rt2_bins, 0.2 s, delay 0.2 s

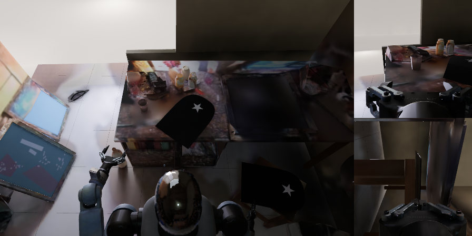R 169 -522 410, 91 -42 0, 0 1 100, 2. L 415 329 772, 93 -25 -26, -26 -97 0, 103. Camera -103 10 1832, 56 -2 -83, -3 -100 1

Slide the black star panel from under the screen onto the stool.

0 128 128 128 128 128 128 163 128 128 128 128 128 128 0
